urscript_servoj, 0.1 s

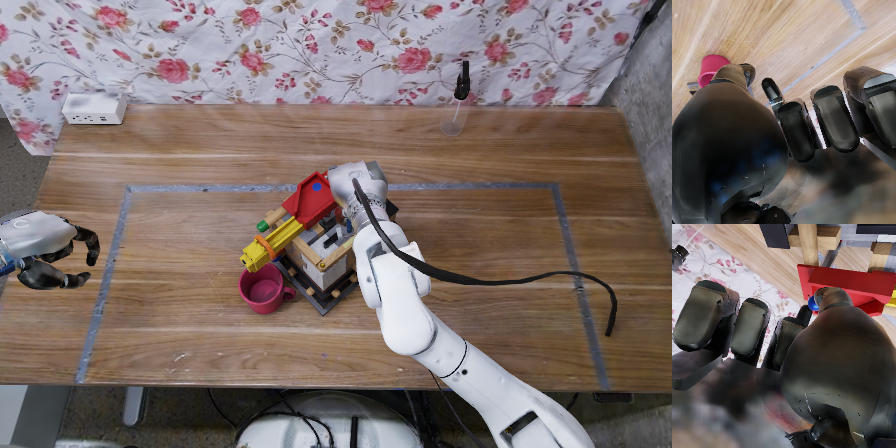R joints -26 -24 -45 -121 -80 -34 63, 600 -7 260, 30 19 -93, -95 3 -31, 11, tips 4 -161 235, 4 -180 236, 9 -150 145, 31 -152 139, 49 -153 126. L joints 83 64 -42 -106 8 -27 -50, 446 398 274, -1 -25 -97, 100 -6 0, 12, tips -30 160 222, -29 180 219, -17 159 128, 3 163 122, 21 171 111. Camera 109 -12 1041, 49 1 -87, 2 -100 0
servoj([-0.4609, -0.4125, -0.7819, -2.1180, -1.3976, -0.5887, 1.1002]) # right
rq_move(226) # right
set_thumb([0.004, -0.161, 0.235]) # right
set_index([0.004, -0.180, 0.236]) # right
set_middle([0.009, -0.150, 0.145]) # right
set_ring([0.031, -0.152, 0.139]) # right
set_little([0.049, -0.153, 0.126]) # right
servoj([1.4538, 1.1123, -0.7375, -1.8565, 0.1310, -0.4734, -0.8721]) # left
rq_move(223) # left
set_thumb([-0.030, 0.160, 0.222]) # left
set_index([-0.029, 0.180, 0.219]) # left
set_middle([-0.017, 0.159, 0.128]) # left
set_ring([0.003, 0.163, 0.122]) # left
set_little([0.021, 0.171, 0.111]) # left

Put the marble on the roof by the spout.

servoj([-0.3919, -0.3202, -0.8448, -1.9797, -1.4592, -0.6005, 1.0611]) # right
rq_move(255) # right
rq_move(217) # left
